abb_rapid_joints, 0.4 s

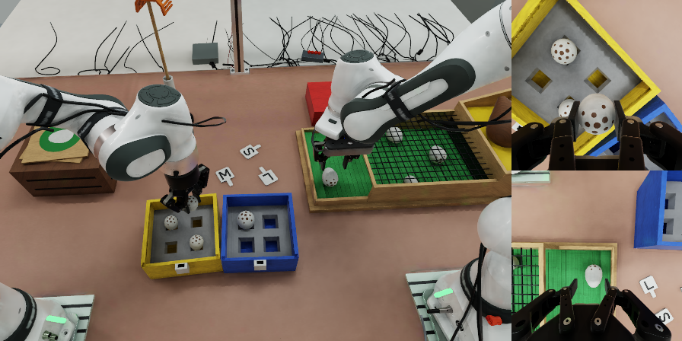R joints -26 13 59 -139 -14 140 -136, 380 -259 101, -9 -2 -100, 1 100 -2, 62. L joints -25 -5 -32 -145 -6 139 -100, 245 143 156, -1 0 -100, 74 -67 -1, 37. Camera -195 7 869, 60 -4 -80, -7 -100 0
T_ROB_R: MoveAbsJ [-26.2,12.9,59.0,-139.3,-14.2,140.1,-135.8], vmax, fine, tool0;
T_ROB_R: g_MoveTo 62.1;
T_ROB_L: MoveAbsJ [-24.6,-5.3,-31.9,-144.8,-5.6,139.5,-100.0], vmax, fine, tool0;
T_ROB_L: g_MoveTo 37.0;

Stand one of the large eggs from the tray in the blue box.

T_ROB_R: MoveAbsJ [-20.2,19.9,51.6,-139.9,-22.6,145.6,-129.7], vmax, fine, tool0;
T_ROB_R: g_MoveTo 62.3;
T_ROB_L: MoveAbsJ [-24.3,4.5,-31.5,-146.4,4.0,149.6,-107.4], vmax, fine, tool0;
T_ROB_L: g_MoveTo 36.5;
